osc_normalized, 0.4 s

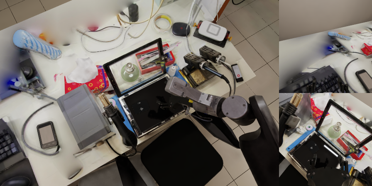R 435 -354 134, 54 46 -70, 74 -65 14, 69. L 462 331 121, 78 -20 -59, -24 -97 1, 69. Camera 325 -200 756, 22 -11 -97, -32 -95 3

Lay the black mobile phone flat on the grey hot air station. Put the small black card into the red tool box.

[0.069, 0.060, -0.093, -0.062, -0.004, 0.182, -1.00, -0.004, -0.012, -0.003, 0.001, 0.000, -0.001, -1.00]
